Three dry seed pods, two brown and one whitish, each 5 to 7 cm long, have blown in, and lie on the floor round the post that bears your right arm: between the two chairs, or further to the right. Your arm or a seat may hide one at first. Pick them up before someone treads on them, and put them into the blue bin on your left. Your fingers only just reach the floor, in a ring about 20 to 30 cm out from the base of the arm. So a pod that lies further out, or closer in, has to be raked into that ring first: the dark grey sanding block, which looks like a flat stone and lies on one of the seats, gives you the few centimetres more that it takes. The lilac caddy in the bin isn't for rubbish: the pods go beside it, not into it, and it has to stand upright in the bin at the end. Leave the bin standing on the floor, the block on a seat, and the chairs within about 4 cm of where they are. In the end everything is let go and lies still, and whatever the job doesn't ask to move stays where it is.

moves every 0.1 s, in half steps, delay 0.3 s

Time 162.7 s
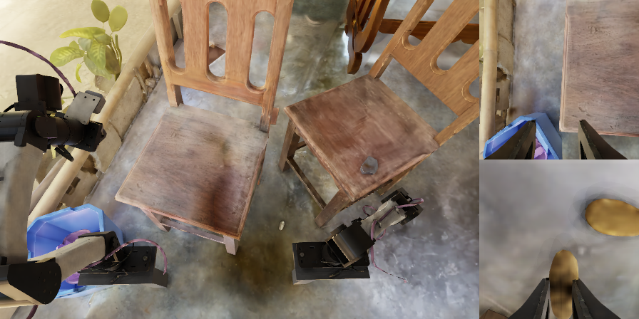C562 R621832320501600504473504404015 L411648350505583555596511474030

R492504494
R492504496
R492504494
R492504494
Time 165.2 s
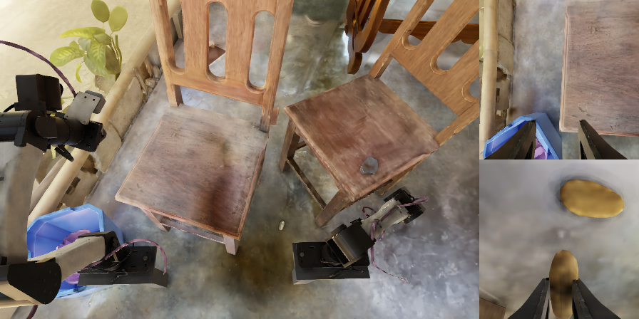C562 R614828315495600500471498404015 L411648350505583555596511474030

R537406520512512493500
R529400516512514495500
R535400518514514495500
R539400520514516493500
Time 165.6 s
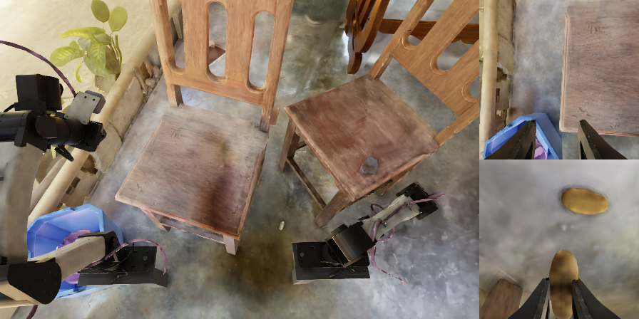C562 R618817315497600502466501406015 L411648350505583555596511474030

R539424522512512493500
R535424520512512493500
R529418518512512495500
R521402511512514499500
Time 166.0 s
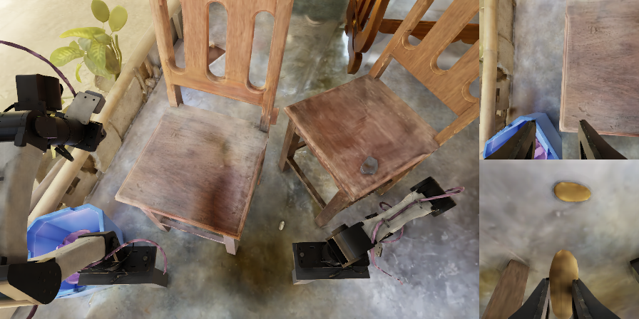C562 R619802314497600503460502409015 L411648350505583555596511474030

R527422516512510497500
R527422516512510497500
R519418511510512499500
R510402505510514503500
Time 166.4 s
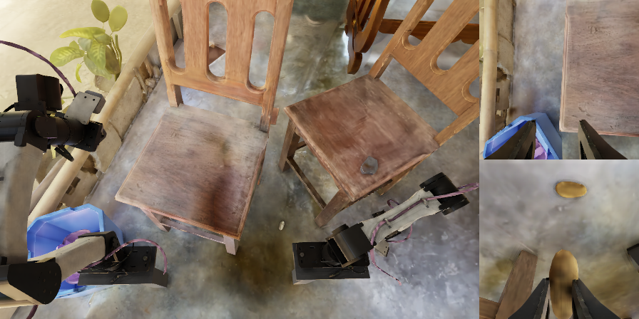C562 R621791314498600506455504411015 L411648350505583555596511474030

R514420509510512501500
R517420511510510499500
R510418509510510501500
R508404504510512503500
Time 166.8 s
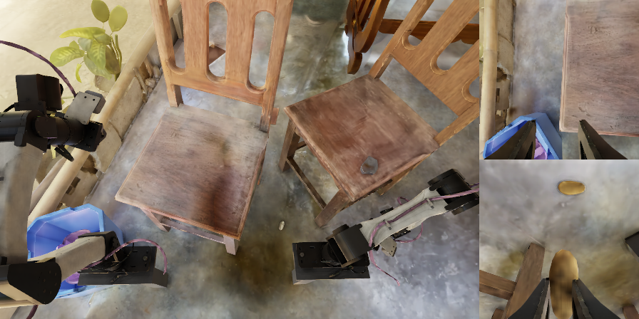C562 R622779313499600508450506414015 L411648350505583555596511474030

R510422507510512501500
R510422505510512503500
R504418504510512503500
R500402500510512505500
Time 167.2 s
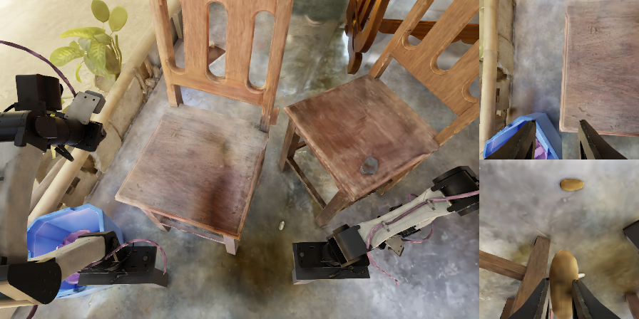C562 R623767313500600510446508416015 L411648350505583555596511474030

R504420504508510502500
R504420506508510502500
R494420502508512506500
R492404500510514507500
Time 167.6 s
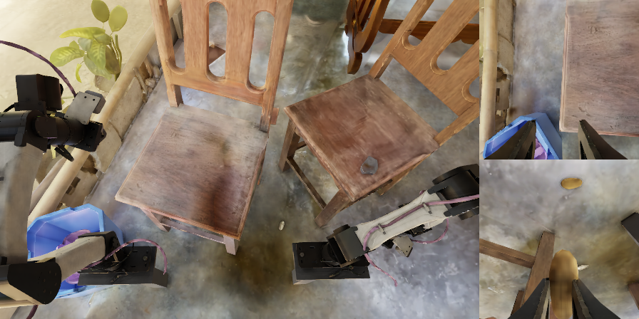C562 R625755312501599511441510420015 L411648350505583555596511474030

R498420500508510502500
R494420504508510504500
R486420505508508506500
R488404505510510507500
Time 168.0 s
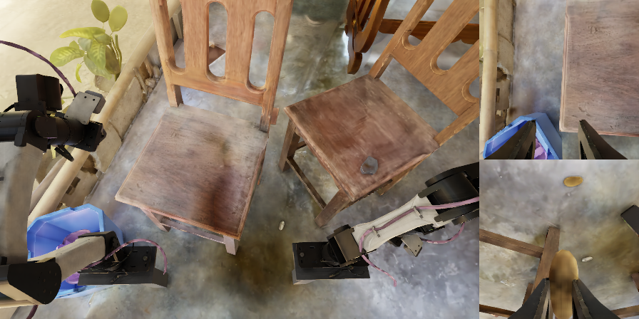C562 R626743311502599513437511423015 L411648350505583555596511474030

R498418508510508503500
R497416516510506503500
R491414522510504505500
R490400528512502503500
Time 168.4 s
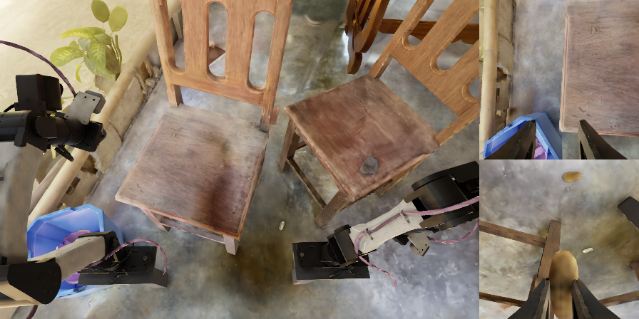C562 R625732310501599514434512426015 L411648350505583555596511474030

R495416526512502501500
R486420535512496501500
R473422545512492503500
R471412554512488503500
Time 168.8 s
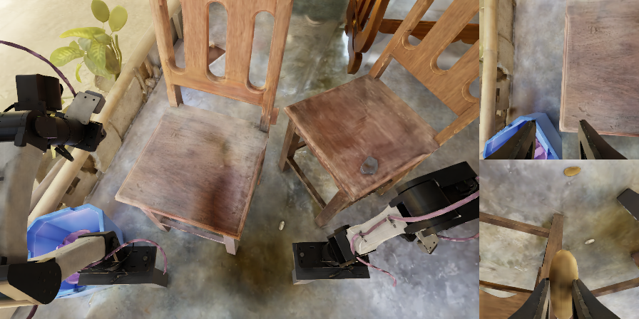C562 R625721311501599516432513428015 L411648350505583555596511474030

R470408564514486499500
R464414568514482499500
R467438552512486501500
R461446552512484503500
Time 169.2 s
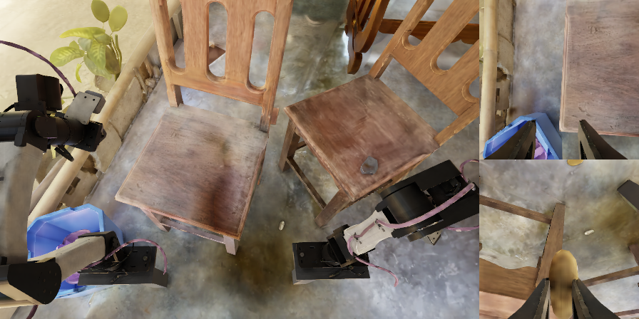C562 R622711316500598519435514425015 L411648350505583555596511474030

R459448558512482503500
R448446571514474499500
R444446577518472499500
R438452571518470499500 L506504500502506502500
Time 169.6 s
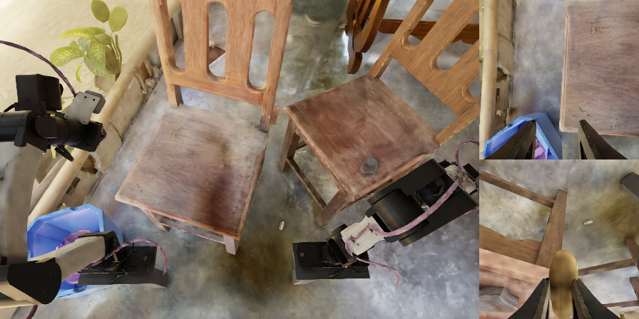C562 R615704324496598520443514419015 L411648350505583555596511474030

R434458566516470499500 L514508503504512504500
R430460564516470499500 L528518504510524509500
R426462562518470501500 L538524506513536515500
R425464556518470503500 L546526509519544519500
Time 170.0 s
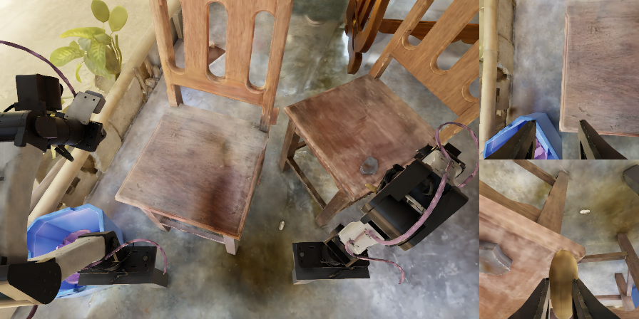C562 R605700334491597522458517411015 L411649350505583555596511473030

R421466552516470503500 L547522515523546521500
R415466545516468503500 L549522517525548521500
R414466541516468505500 L549520519525548521500
R412466533516468507500 L549520519527548522500
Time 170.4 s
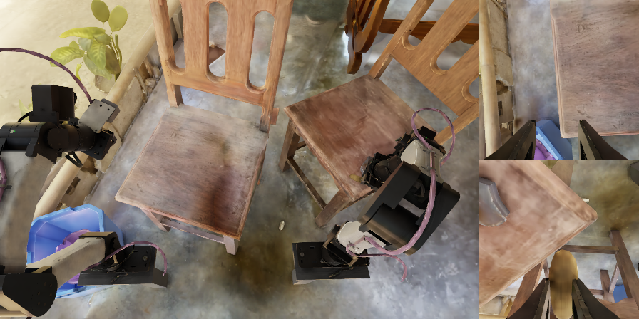C562 R593697341487596523475520405015 L418654349511581557588519456030

R410468527516470507500 L551520519529548522500
R407468523516468507500 L553520517529548522500
R405470521514468509500 L555518519531548522500
R403474515511468511500 L555516519531548520500
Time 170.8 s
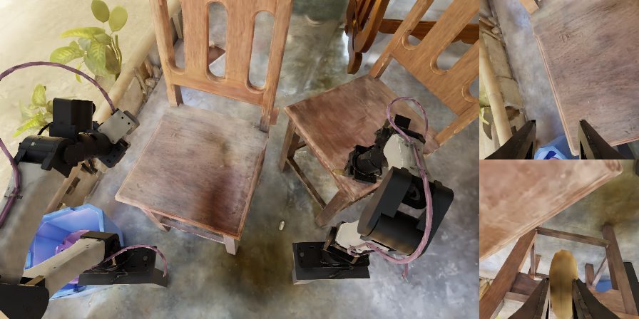C562 R579695346481595523493522403015 L426660349518577561572532439030

R403478513509468513500 L555518517533548520500
R403480515509468513500 L557518515533546520500
R403480517511468513500 L561518513535548520500
R403482521509470513500 L563516514535546518500
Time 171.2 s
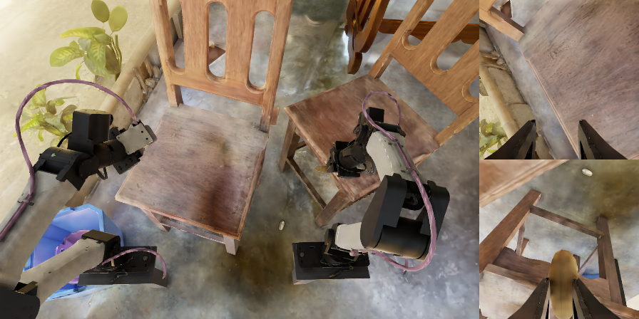C562 R566693348476595522508525403015 L434665349525574563555543428030

R404484527509470515500 L563516514537546518500
R404486531509472515500 L563516514537544518500
R402486537511472515500 L565516512539544516500
R400486536511474515500 L567518512539544516500
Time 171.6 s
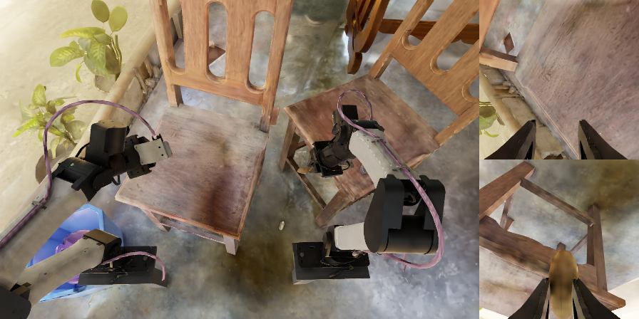C562 R552694347469594516525524406015 L443671349533569564531556423030

R400488538509476517500 L568520510539544516500
R402490539507478516500 L570518508539544516500
R400492538507478516500 L572516506541544514500
R398494536505478516500 L574518504543542514500
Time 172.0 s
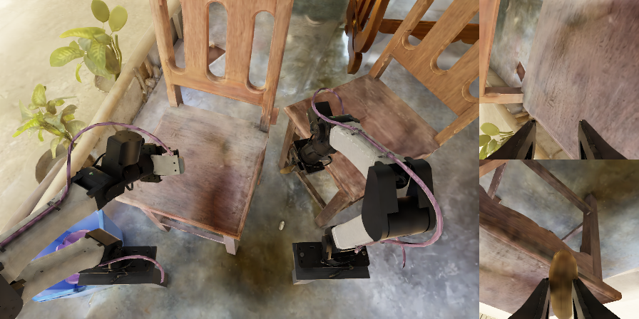C562 R536696349464593509540524412015 L453679348543563564504570428030

R398494536505480516500 L574518504543542512500
R398496536503482514500 L576518502545540513500
R398498536503482514500 L576514504545540511500
R404498533501484514500 L574510502546538509500
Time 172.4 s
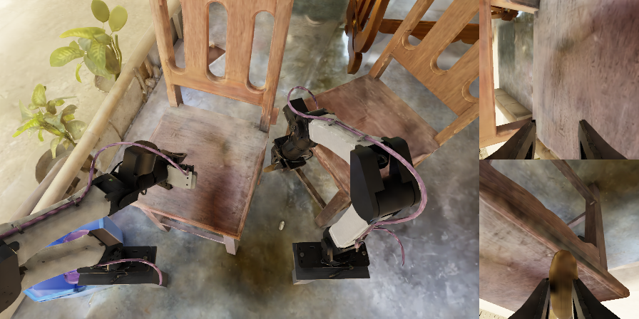C562 R525699352462592503549523416015 L462685346551560562485577439030

R414496527501488514500 L566502504544534504500
R427492522501490514500 L558496501540528502500
R445486517503494512500 L540486504530518498500
R449484515503494512500 L534486502526516497500
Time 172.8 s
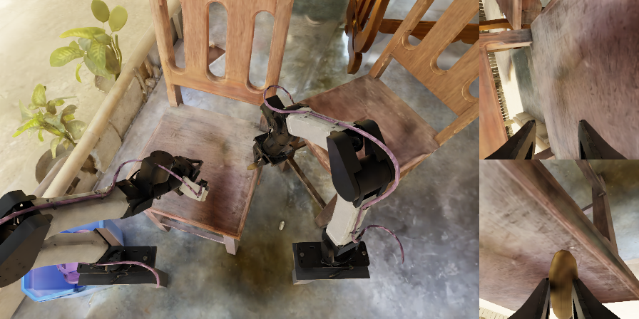C562 R511703356460592497557522421015 L473694344559555559464584458030

R451484513503494512500 L530490502522514499500
R451486511501494512500 L530502496518514501500
R453486509501494512500 L524506493516512501500
R456484508501494512500 L522502495514510501500
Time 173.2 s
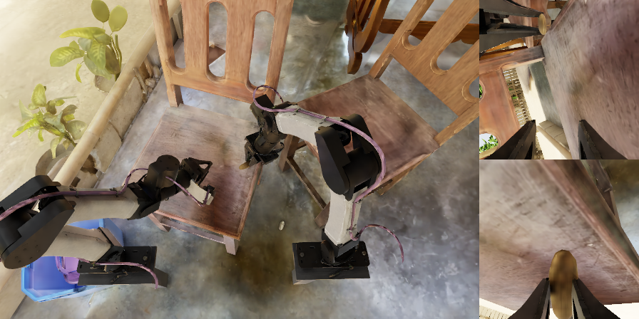C562 R505704358460591495559522422015 L479694345564548560460587472030

R457484510501494512500 L520502495514510501500
R458484508501494512500 L520502495512510501500
R459484508501494510500 L518502495512510501500
R466482504501496510500 L514500495510506499500
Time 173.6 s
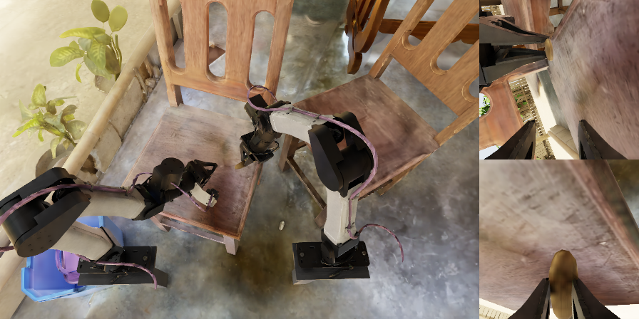C562 R502705358459591494560522423015 L482696344566547559457588478030

R470480504501496510500 L510496497508504498500
R476480503501498510500 L506496496504502498500
R476480503501498510500 L504498496
R478482503501496510500 L502498496
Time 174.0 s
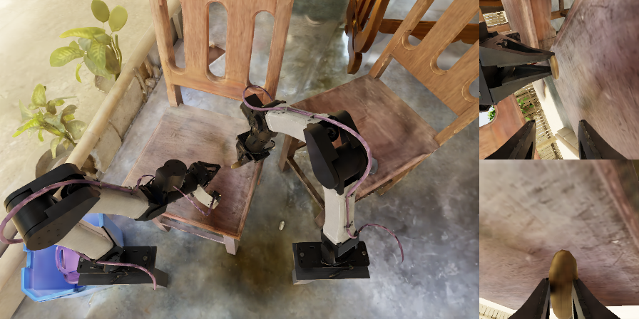C562 R500706359459591493561522424015 L484697344568545558455588484030

R478482503501496510500 L504498496
R480484503502496508500
R486488501502498506500
R492494500
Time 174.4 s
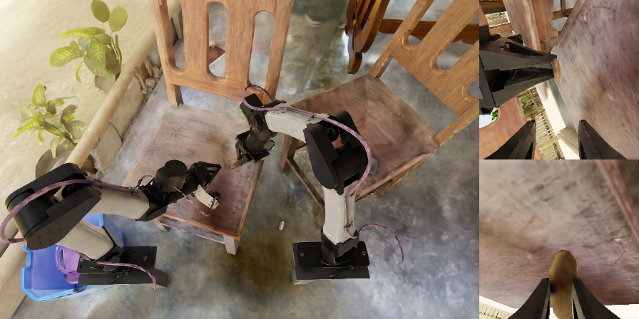C562 R499705359458590493561522424015 L484696344568545558455588484030

L498504498
L498504498
hold
hold
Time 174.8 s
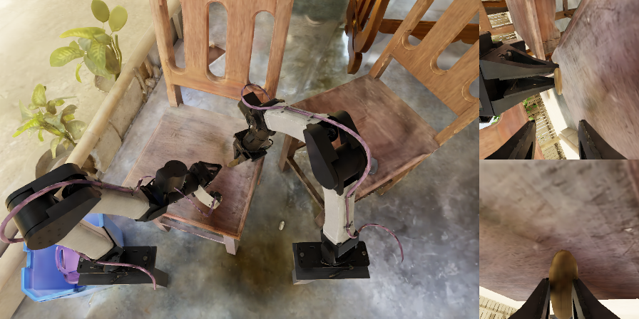C562 R497704359455589493561524424015 L484696343569544558456589485030

hold
hold
hold
L510504507502500498500
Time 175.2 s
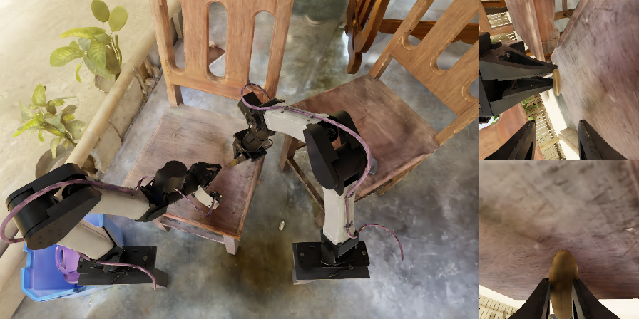C562 R497704359455589493561525424015 L484696343568544558456589485030

L519506513
L529510520
L537498526504500494500
L535484526506500492500
L531482526506500492500
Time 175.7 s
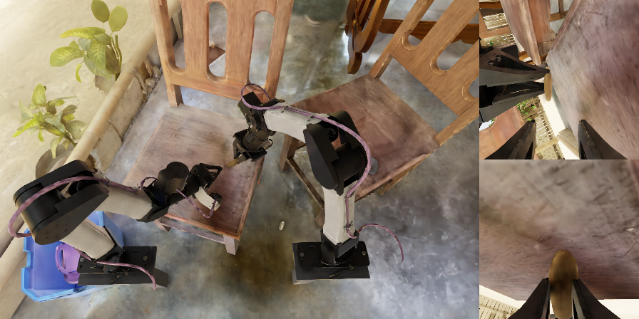C562 R497704359455589493561525424015 L485700343568546557454587484030

L527486522504500492500
L525490521504500494500
L523492519
L523492519
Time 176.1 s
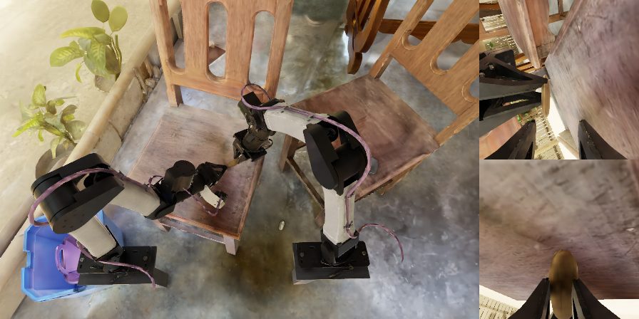C562 R497704359455589493561525424015 L489701346568545557455588485030

L523492519502500496500
L521492519
L517488515502500496495
L513490511502500496495
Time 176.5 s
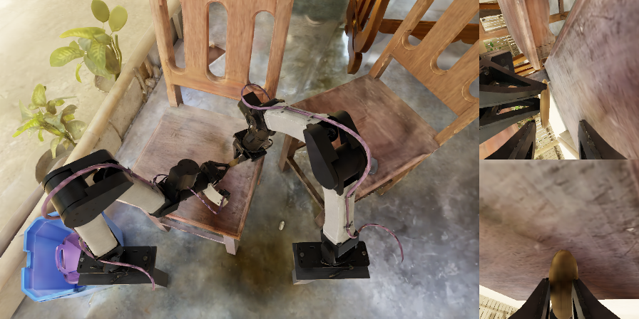C562 R497704359455589493561525424015 L491703348568545557455588485030

L510490509502500498492
L510488509502500496492
L510488509502500496492
L510488509502500496492
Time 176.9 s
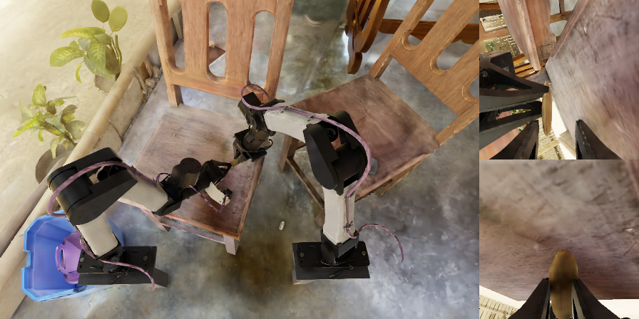C562 R497704359455589493561525424015 L492703348568545557455588485025

L508492506500498498492
L504494504500498498494
L502498502500500500495
L500500500498500500495
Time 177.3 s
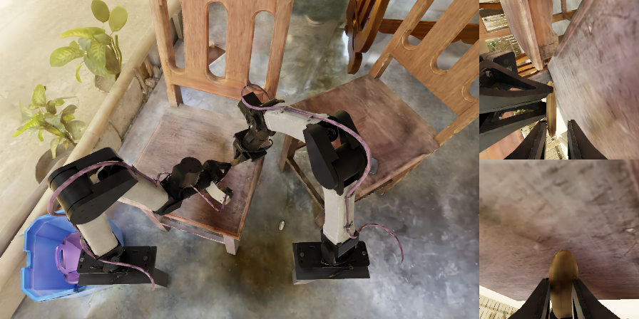C562 R497704359455589493561525424015 L493702349569544558456589486012

L500500500498500500495
L500500502498500500495
hold
hold
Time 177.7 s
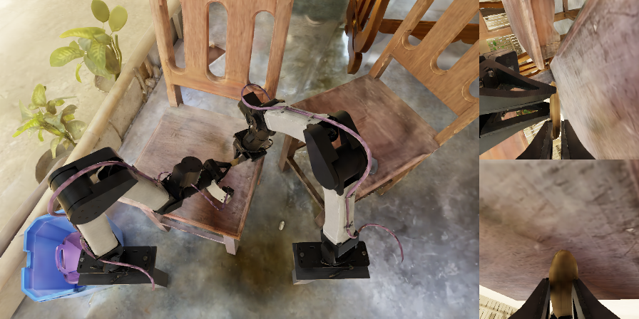C562 R497704359455589493561525424015 L493702349569544558456589486005

L498500500500500500506
hold
hold
hold
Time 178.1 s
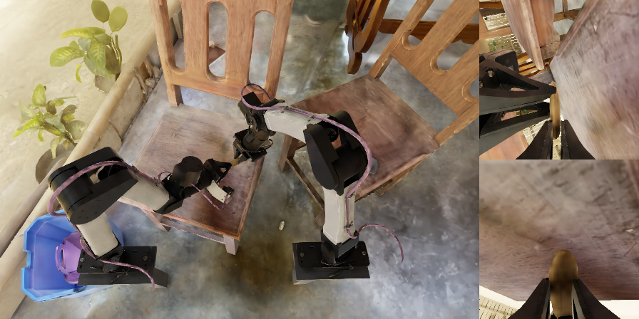C562 R497704359455589494561525424015 L493702350569544558456589485005

R500500498498500500520
R500500498498500500520
R500500498500500500513
hold
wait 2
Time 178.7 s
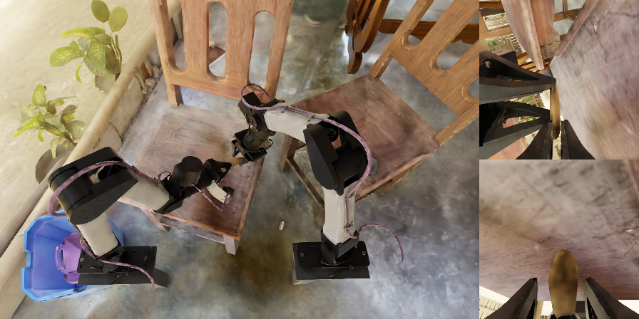C562 R497704359455589494561525424034 L493702350569544558456589485005

R508490500498500500500 L487492489
R516482501 L473486480500498500500
R532470506498498498500 L449476477496492494500
R541460510 L433470480493486490500
R555454515502496498540 L420474495487476483500
R561452515506492496540 L413478513481468477500
R564456510508488494537 L411486521478464473500
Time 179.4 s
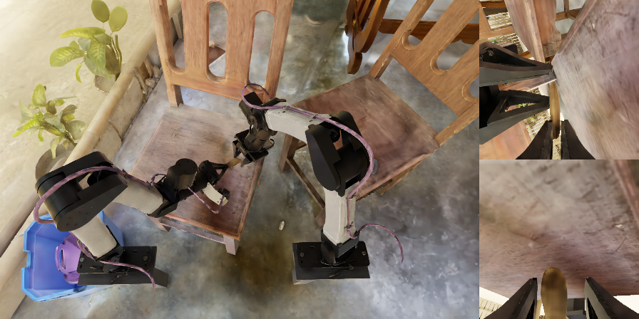C562 R499702358457590492561522424034 L489699347569542559458589485005

R564460506510486493517 L411488519476462471500
R570466504511486491509 L413490515476464467500
R574470506511486489500 L413490513476464465500
R578476504509486488500 L413494511474462464500
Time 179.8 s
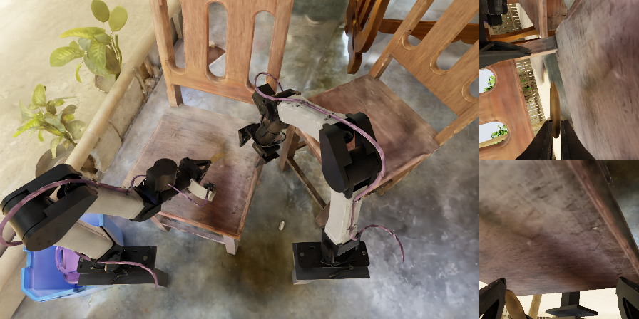C562 R507696359458590492562523425084 L476693349563538567471592474005

R578482504507486486500 L415494507474462462500
R578486504505486486500 L420498503474462462500
R580488507505486486500 L418506501474462462500
R580488509505486488500 L420514499472464464500
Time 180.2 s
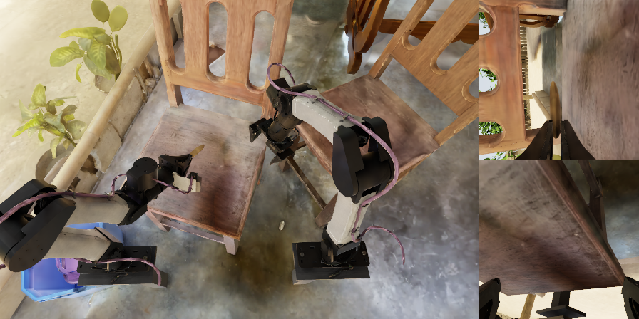C562 R517691360460592495566524429089 L462689352554534577494593463005

R580488511507486488500 L420516499472462464500
R579490512507486488500 L422518496474464462500
R577492512505486488500 L424522494472464462500
R577498512505486488500 L424528490472462462500
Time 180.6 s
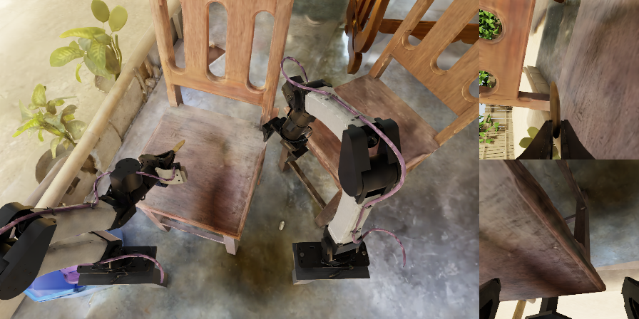C562 R528690360465594494569521431089 L449687354543532584519588457005

R579500512503486490500 L428528490472462462500
R579506512501488490500 L431534488474462462500
R579510512499488490500 L429538486472462462500
R578518510497488490500 L431540486474462462500
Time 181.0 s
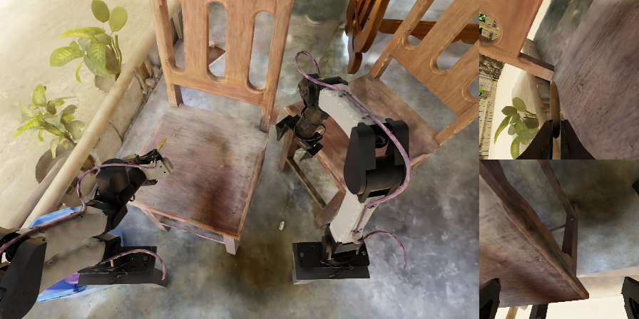C562 R539690361469595494572519434089 L436686355531533589543579456005

R576524508495488490500 L435536484476462461500
R576530506492488492500 L439540485476462461500
R578530506492490492500 L439542483476462461500
R578528506492488494500 L439544483476460461500
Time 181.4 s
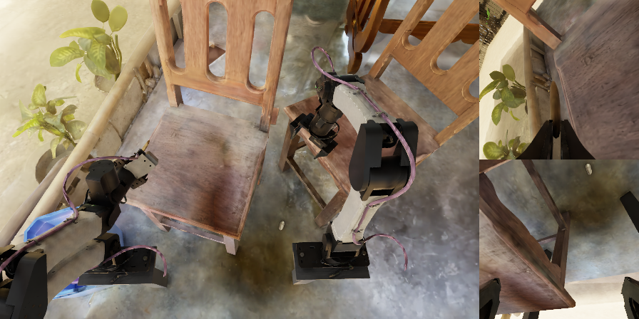C562 R550690362473596495574518436089 L424688355518537591565566461005

R578528506490488493500 L439542483478460461500
R578528504490488493500 L443542483480460461500
R578530502488488493500 L443542483480460461500
R578530500488488495500 L445540481482460461500
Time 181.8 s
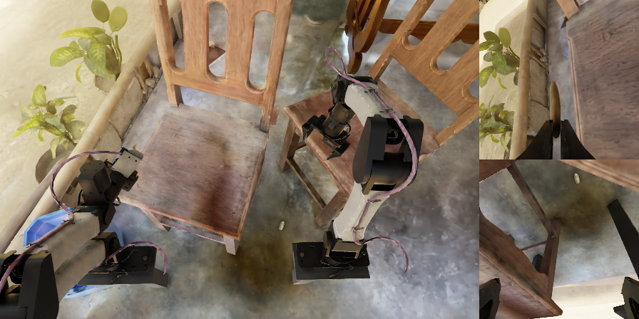C562 R562693363475597493576515437089 L412693354504544590584547473005

R576528500488486497500 L445536483484458463500
R576528498488486497500 L447532483488458463500
R576528494486486497500 L449530485488458463500
R576528494486486499500 L447526485490458463500
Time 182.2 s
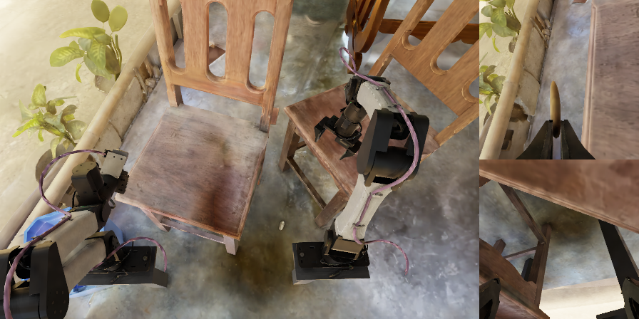C562 R573697365477597490578512438089 L402699352493552585595530490005

R577528492486486499500 L449524487492458463500
R577530490486486501500 L449524487494458464500
R575528488484486501500 L451526485494458464500
R575528488484484503500 L453526485494456464500
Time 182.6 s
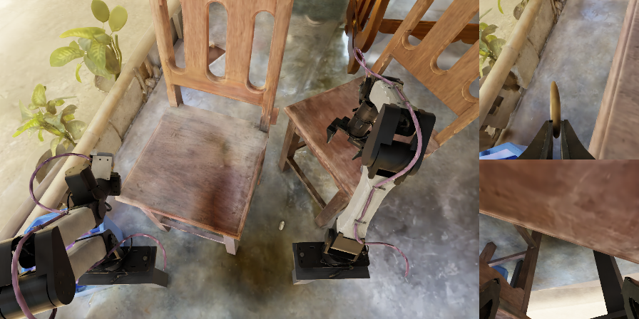C562 R584699365479597487580510440089 L393704348483560578599513511005

R573528486484484503500 L455524487494456464500
R573528484484484505500 L457526486492456465500
R571528482484486505500 L455530483492456465500
R571530480484486507500 L457532480492456465500
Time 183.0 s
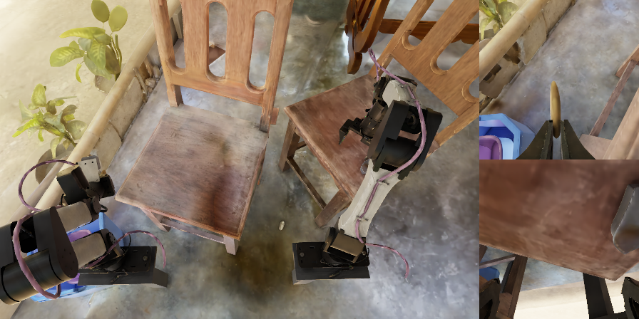C562 R593702366479596484582508443089 L386709345478566572595499530005

R571530476482486507500 L457536478492456463500
R561528477484486507500 L461534478492456463500
R553528481486488507500 L463536478492456463500
R531522480488490507500 L465536478490456463500
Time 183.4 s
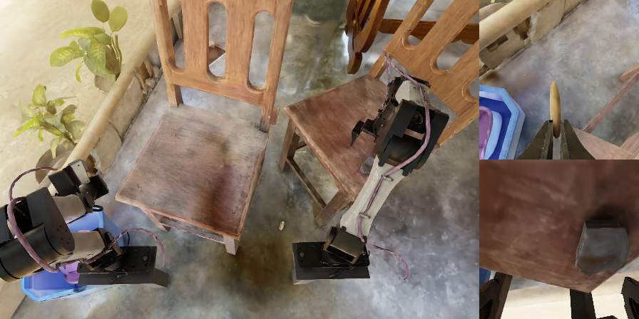C562 R606705366479596480584507446089 L378714342473574562583485554005

R517518481490492507500 L467540476490456463500
R507516480490492505500 L469542474488456463500
R505516482490494505500 L472544472488456463500
R505516484490496505500 L472544470486456463500
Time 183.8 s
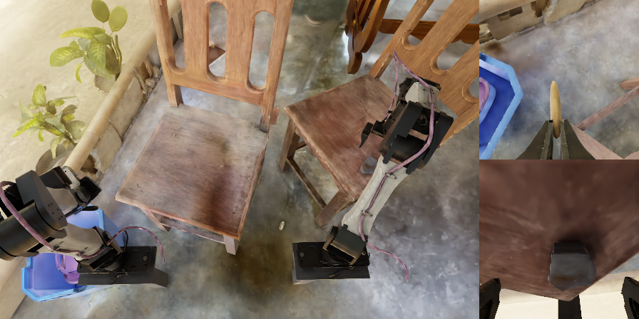C562 R612706366479595478585507448089 L371719339473580553568476570005

R505516484490496505500 L474546468486456463500
R505514486490498503500 L476546469486456461500
R505508488494498502500 L480550467484456461500
R502502494 L484550467484456459500
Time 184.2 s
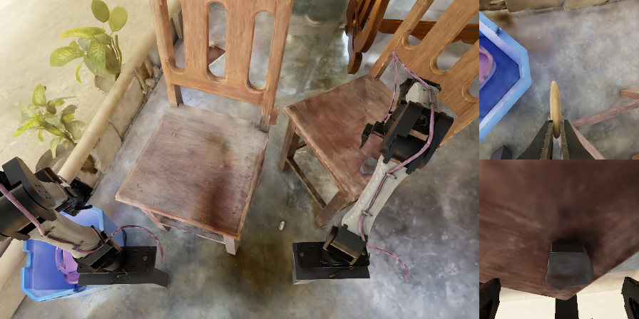C562 R612707365478595476586508450089 L364726335476588542543471585005

L486550465482458459500
L488550463482456459500
L492552461480456459500
L498550460482458459500
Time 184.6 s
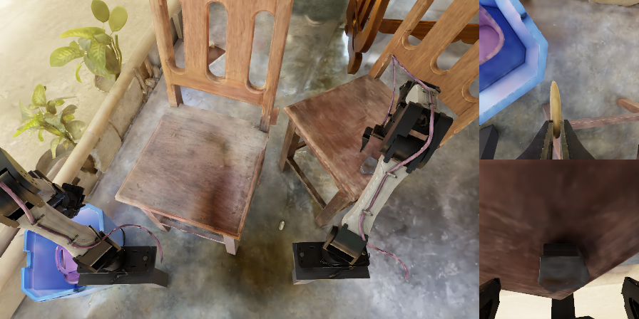C562 R612708364477594473587507451089 L358733332483593533518470594005

L502546462482464463500
L508538464484468467500
L514526471487478473500
L518522473487482475500
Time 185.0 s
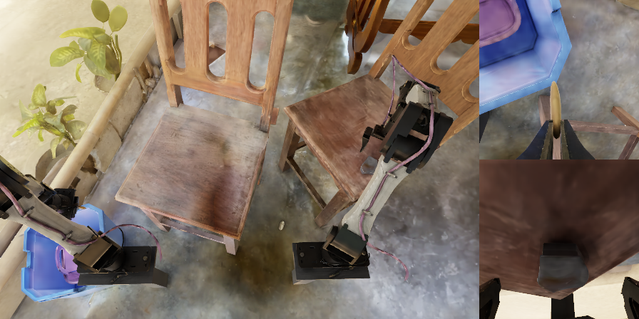C562 R612708364477594473587507451089 L353739329491596525497474597005

L518522473489484477500
L514524473487484477500
L514526473487482477500
L514524473487482477500
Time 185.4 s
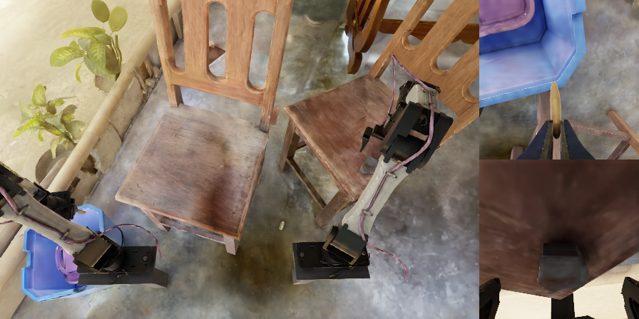C562 R612708364477594473587507451089 L351742327496598521483479596005

L516522473489484477500
L519518475489488481500
L523514477491492483500
L525512479493496486500
